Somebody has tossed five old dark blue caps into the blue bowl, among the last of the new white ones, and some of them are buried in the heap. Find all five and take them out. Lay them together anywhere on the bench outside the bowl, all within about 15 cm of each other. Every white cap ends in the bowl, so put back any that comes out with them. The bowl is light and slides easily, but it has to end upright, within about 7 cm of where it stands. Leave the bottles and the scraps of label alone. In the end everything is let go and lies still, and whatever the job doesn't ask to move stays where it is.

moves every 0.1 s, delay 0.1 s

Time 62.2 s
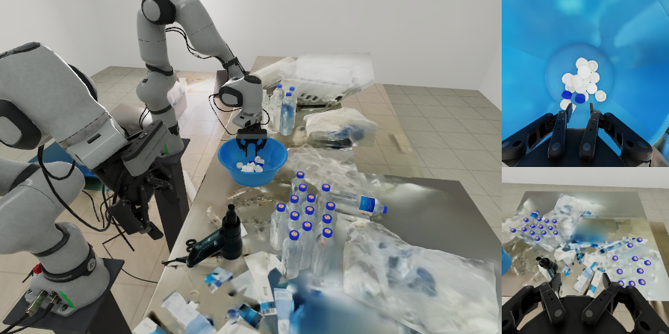C537 R462608349548588493487499401090e315565387 L501691530498600501400498499041e424542558

L502509498499503498500
L502510498
L501509499
L501509499
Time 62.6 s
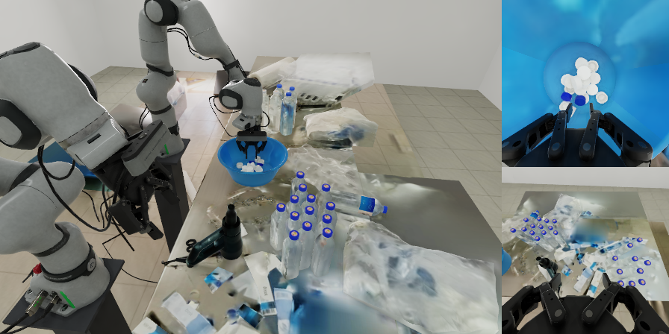C537 R462608349548588493487499401090e315565387 L501693529499600501400499500041e427543558

L501510500
L501508500
L501509500
L502510500
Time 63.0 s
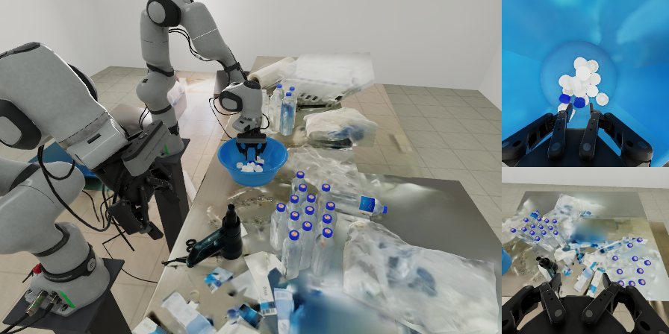C537 R462608349548588493487499401090e315565387 L501696529499600501400499501041e429543557

L502508501
L502506501
L502503501
L503501501
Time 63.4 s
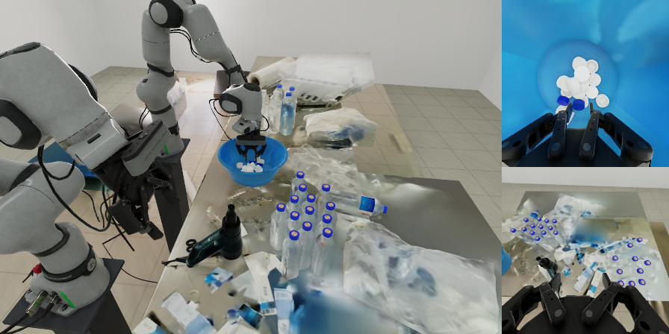C537 R462608349548588493487499401090e315565387 L500698529499600500400499502041e430544557

L503500501
L502500502
L501501502
L499501502
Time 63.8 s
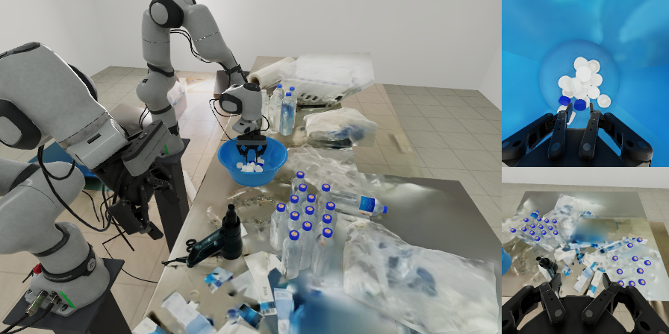C537 R462608349548588493487499401090e315565387 L501698529500600500400500501041e431544557

L498501501
L498501500
L498500500
L498500500
L498500500
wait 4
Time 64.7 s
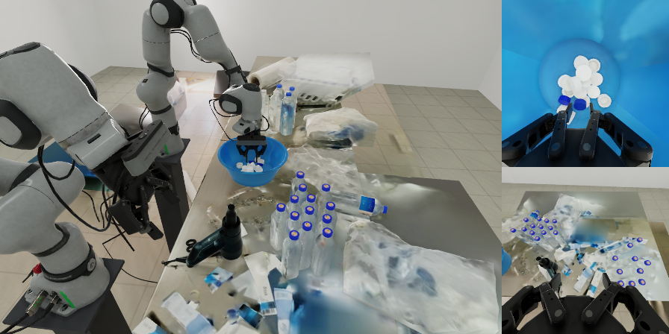C537 R462608349548588493487499401090e315565387 L501699529500600500400500501041e431544557

hold
L500499499500500500460
L500499499500500500460
L500499499500500500460
L500499500500500500473
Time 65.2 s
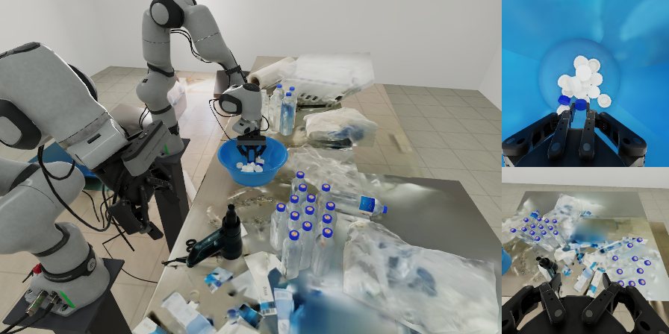C537 R462608349548588493487499401090e315565387 L501699529500600500400500501027e431544557

L500499500500500500473
L500499500500500500473
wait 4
L500491500
L500483500
L499468500
L497455500
L492442502
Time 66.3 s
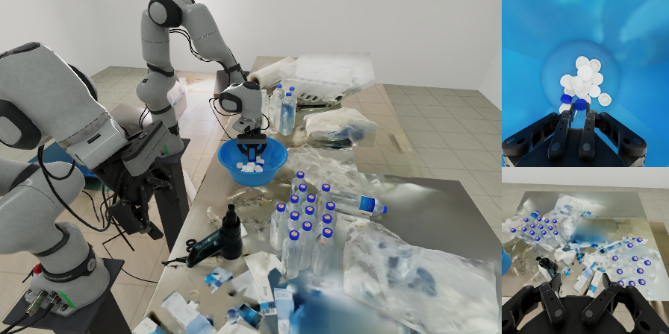C537 R462608349548588493487499401090e315565387 L502695530501600500400501501027e428543558

L487434502
L482436503
L477442504
L478462502
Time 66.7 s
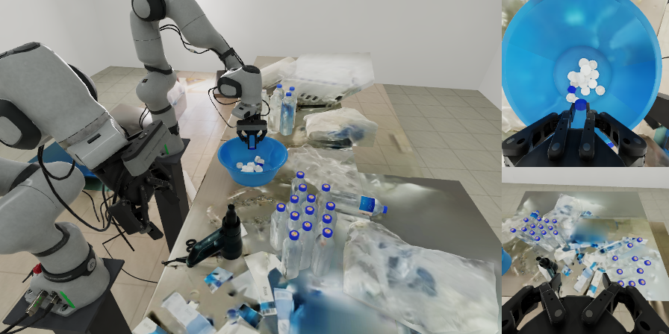C537 R462608349548588493487499401090e315565387 L502679531501600502400501500027e414539560

L482479500
L487493498498501502490
L490499496498501503490
L492501495498501503490
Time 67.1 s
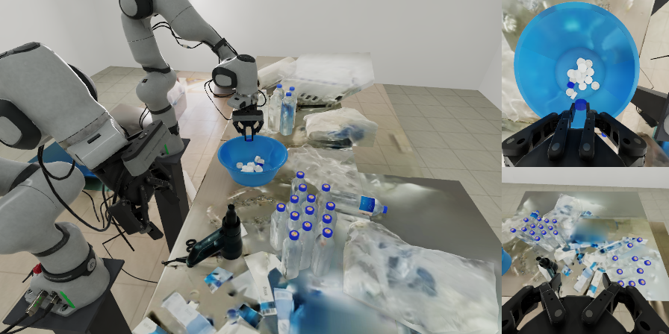C537 R462608349548588493487499401090e315565387 L498671533502600502400502500027e404537562

L494500494497501503490
L495499495498501502490
L497499497
hold
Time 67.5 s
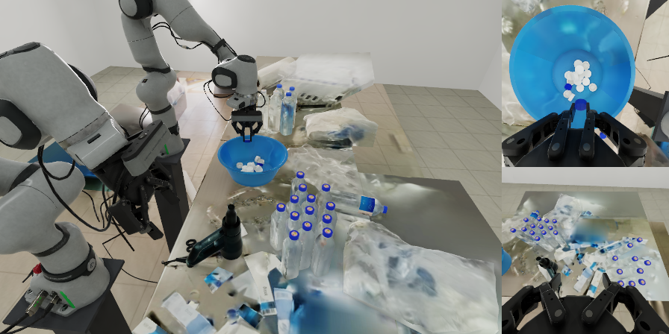C537 R462608349548588493487499401090e315565387 L497672532500600501400500501027e404537562

hold
L501498502
L502498502
L502498502
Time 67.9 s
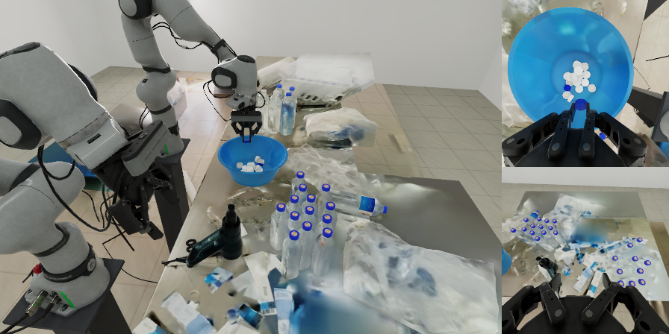C537 R462608349548588493487499401090e315565387 L496672531500600500400500502027e404537562

L502498502
L501498501
hold
hold
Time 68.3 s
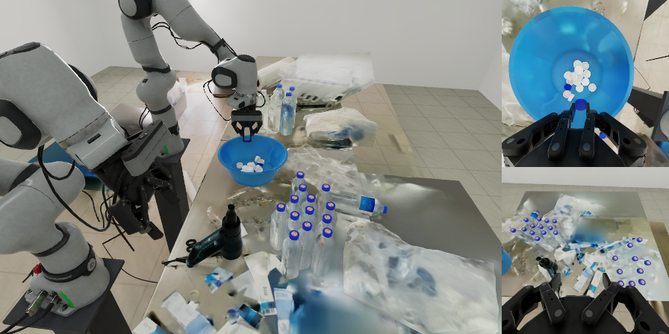C537 R462608349548588493487499401090e315565387 L496671532500600500400500501027e404537562

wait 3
L498499511
L495498522
L492497535500502500490
L488496545
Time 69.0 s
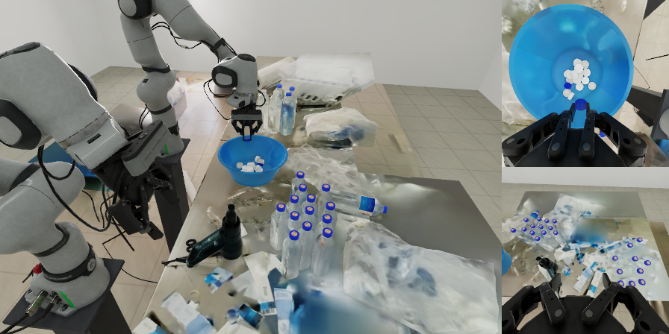C537 R462608349548588493487499401090e315565387 L496671534499600501400499502027e402537563

L485496547
L482497548500502499490
L481497548500503499490
L481498548500503499490
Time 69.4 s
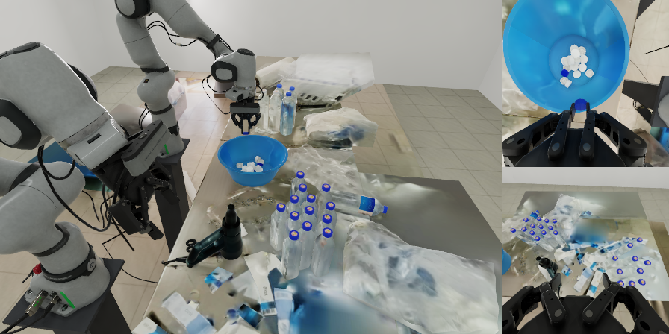C537 R462608349548588493487499401090e315565387 L494669547499600500400499503027e397537565

L481501549501503499490
L481504550501503499490
L481506550502504499490
L482517546503504499490
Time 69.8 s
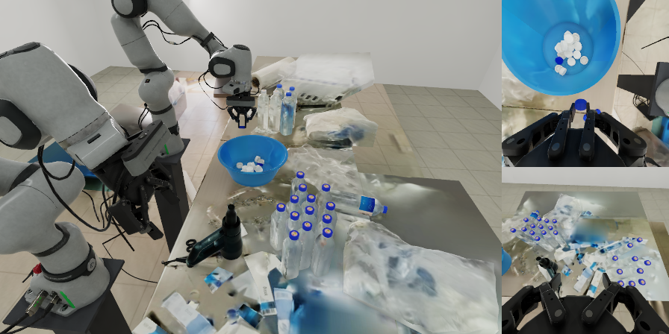C537 R462608349548588493487499401090e315565387 L490669560499600498400499505027e392537567

L485527541503504498490
L488534534503504498490
L492543524503504498490
L496551516503505499490
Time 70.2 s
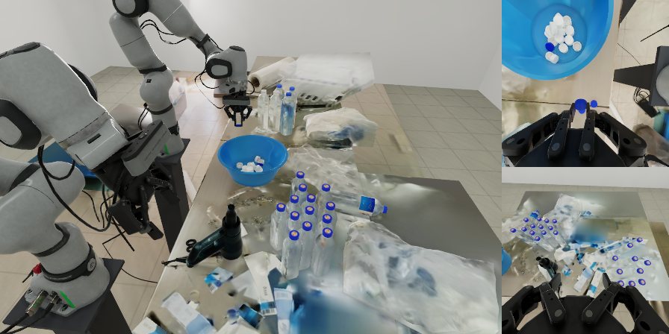C537 R462608349548588493487499401090e315565387 L486674571499600498400500508027e391537568

L499550510503504500490
L501553508503504501490
L502554507502503501490
L502551506502503501490
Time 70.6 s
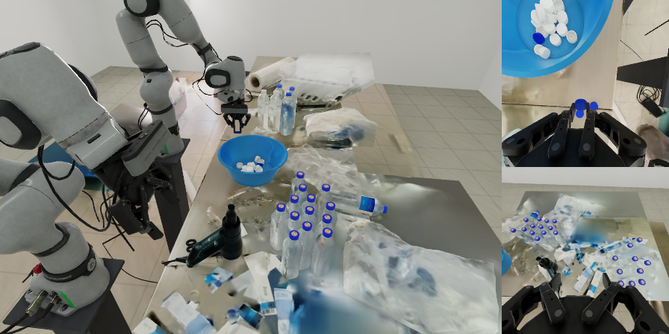C537 R462608349548588493487499401090e315565387 L485686573500600498400501510027e401537569

L501548504502502501490
L501539502
L503530501
L504521500
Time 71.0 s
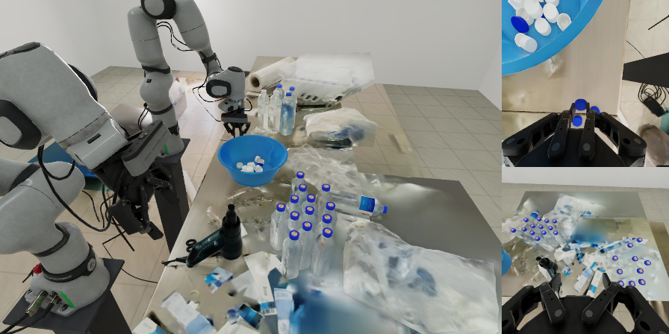C537 R462608349548588493487499401090e315565387 L484697575499600500401499511027e414539569

L505515500
L505511499500501499514
L505509499500501499511
L504509499500501499511
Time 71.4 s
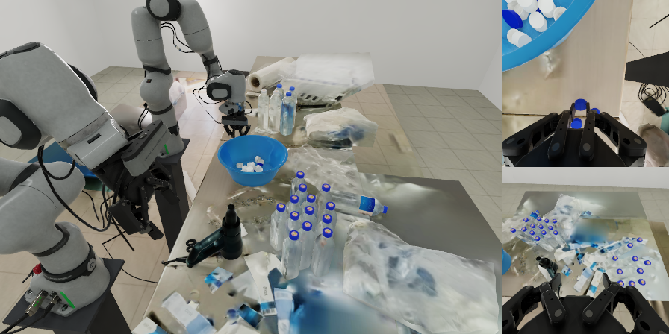C537 R462608349548588493487499401090e315565387 L484699575499600500401499511029e418540569

L504509499501501499507
L504509499
L503509499
L502507500
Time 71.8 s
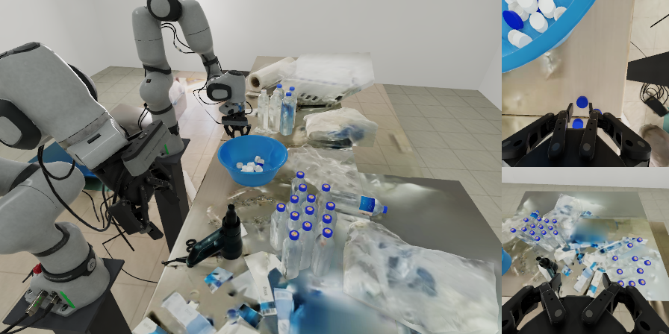C537 R462608349548588493487499401090e315565387 L484700574500600500401500512038e420540568

L501504501
L501501501
hold
L500497500
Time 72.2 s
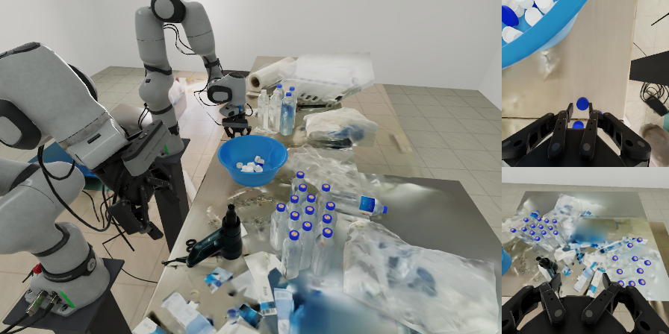C537 R462608349548588493487499401090e315565387 L485702575500600500401500513038e423541568

L500485500
L499474500
L498452500
L497433499500502500500
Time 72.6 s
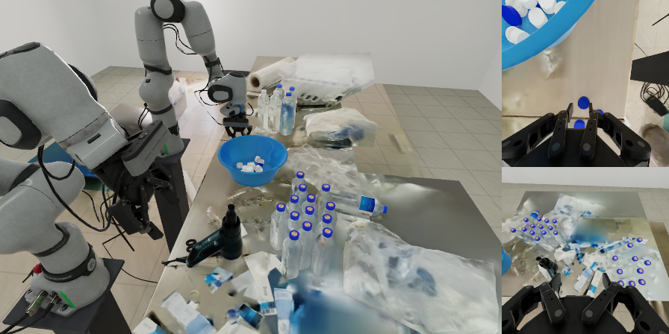C537 R462608349548588493487499401090e315565387 L486700575500600500401500512038e420540568

L498418494
L499412490500503499500
L503428480500503498500
L508446470501503499500
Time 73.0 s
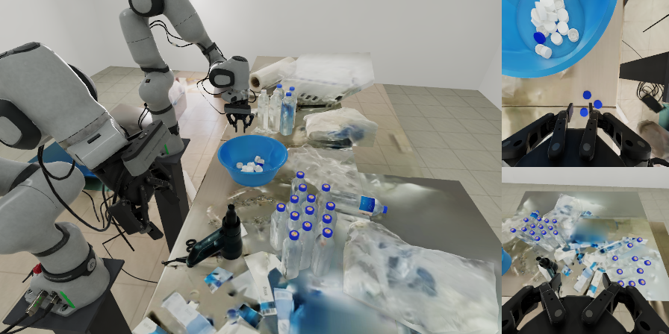C537 R462608349548588493487499401090e315565387 L488681573499600499401499514038e402537569

L511464464501503499500
L515481459501503501500
L518490457501502502500
L520496456500502502500
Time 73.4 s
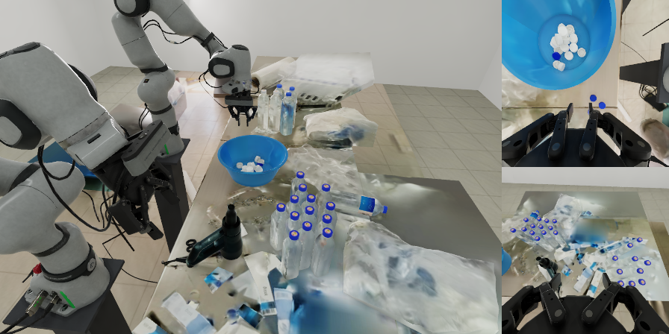C537 R462608349548588493487499401090e315565387 L493670563502600500402502517038e393537569

L515500467500501503500
L516502467500501503500
L518503465499500503500
L522501458499500503500
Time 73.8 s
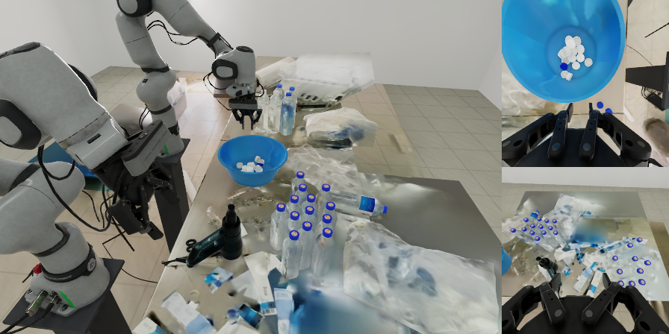C537 R462608349548588493487499401090e315565387 L498669553503600501402502520038e398537568

L517501466499500503500
L517507465499501503500
L517512464499501503500
L520516460499501503500
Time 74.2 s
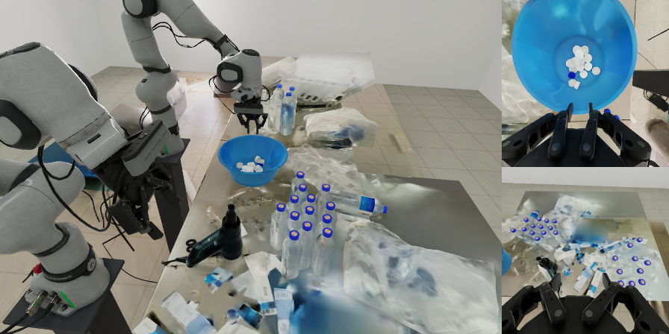C537 R462608349548588493487499401090e315565387 L504670544502600501402502521038e406538565

L520524461
L518529466
L515531473498500502500
L512528479
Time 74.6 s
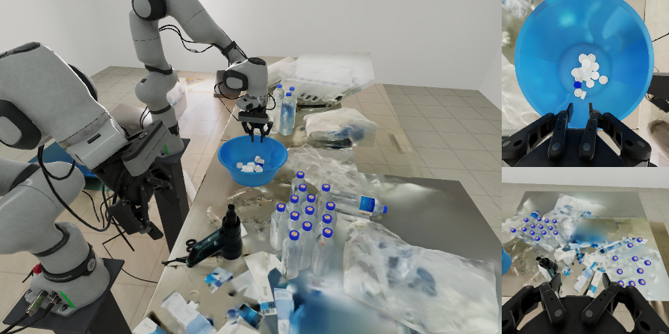C537 R462608349548588493487499401090e315565387 L508676534501600502403501523038e416539561

L508519485
L506514487
L504511489
L503509490
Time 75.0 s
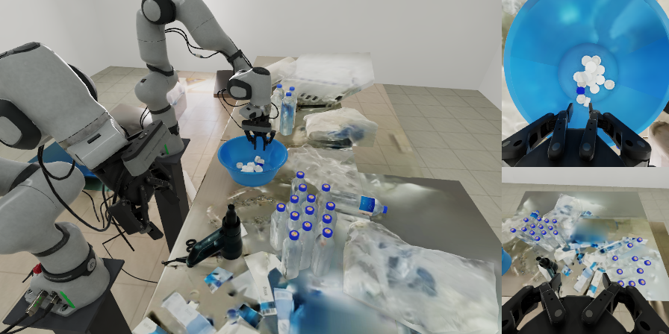C537 R462608349548588493487499401090e315565387 L511683531500600501403500523038e424542558

L502509490
L502509491
L502509491
L502509491
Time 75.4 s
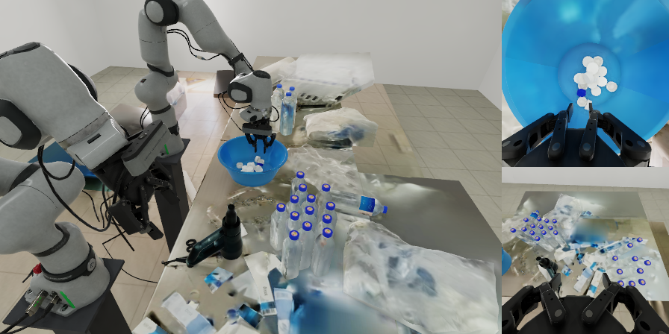C537 R462608349548588493487499401090e315565387 L511686530500600501403500523038e427543558

L502508491
L502505492
L502502493
L501500494
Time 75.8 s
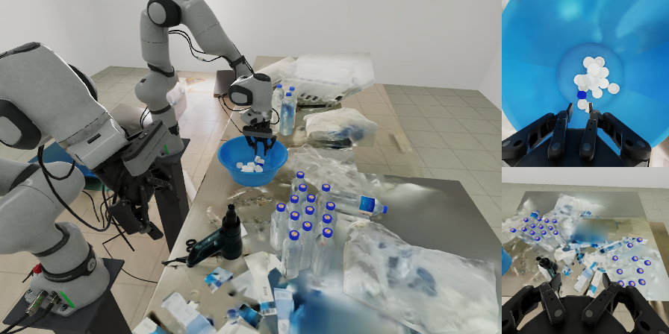C537 R462608349548588493487499401090e315565387 L512688529500600501403500523038e429544557

L501499494
L500499495
L500499497
hold
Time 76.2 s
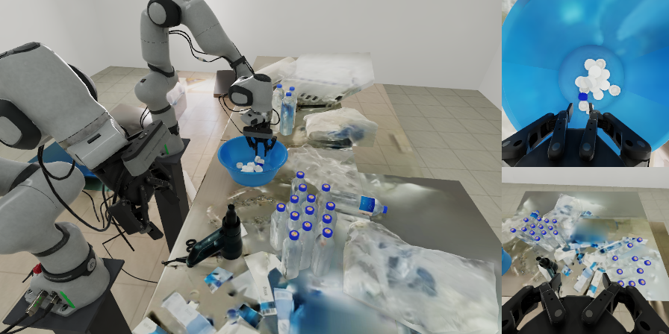C537 R462608349548588493487499401090e315565387 L512688527500600500403500523038e429544557

hold
L500500502
L500500502
hold
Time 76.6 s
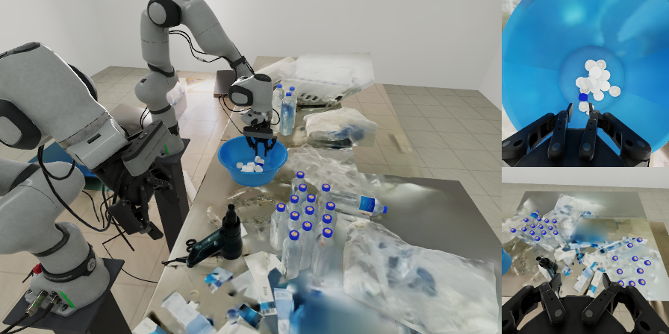C537 R462608349548588493487499401090e315565387 L512688527500600500402500522038e429544557

hold
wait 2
L499503500500503500500
L499506500500503500500
L499507500500504500500
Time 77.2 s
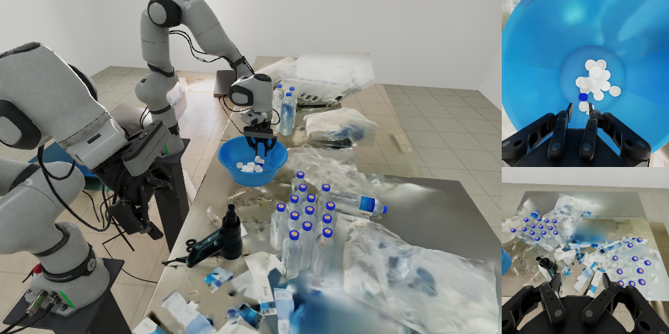C537 R462608349548588493487499401090e315565387 L512688527500600500403500522038e429544557

L499509500500504500500
L501510500500504500500
L502509500500503499500
L503510499500503498500
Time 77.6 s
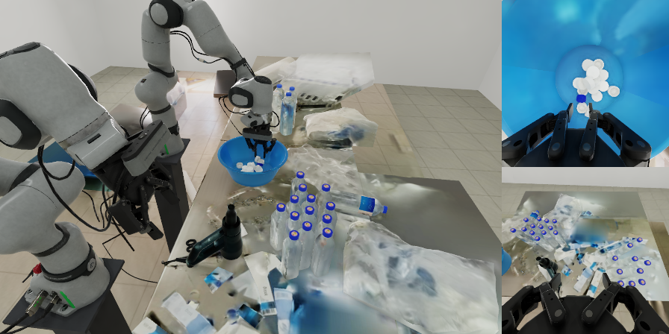C537 R462608349548588493487499401090e315565387 L511691527498600500403498525038e431544556

L504510499500504498500
L503509500500504498500
L503509500500503498500
L503509501500503498500
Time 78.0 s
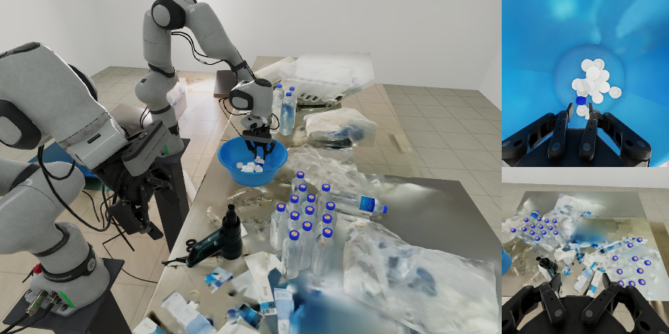C537 R462608349548588493487499401090e315565387 L511693527498600500404498526038e433545556

L504508501500502498500
L504509501
L504510501
L504509501
